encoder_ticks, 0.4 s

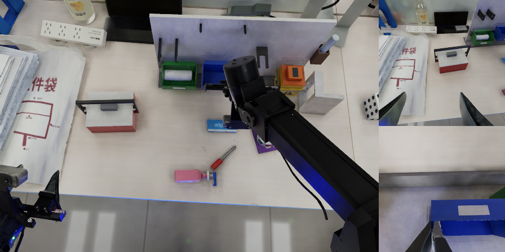R joints 29 120 92 -21 18 -160, 513 -95 91, 67 2 -74, -2 100 1, 2. L joints 4 27 35 -35 9 5, 235 294 207, 86 -8 -50, -9 -100 1, 68. Camera 162 13 759, 31 1 -95, 5 -100 1
2379,3410,3093,1813,2254,223,2,2092,2356,2441,1647,2145,2101,68

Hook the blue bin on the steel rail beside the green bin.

2376,3432,3107,1822,2254,222,0,2093,2357,2440,1647,2145,2101,67
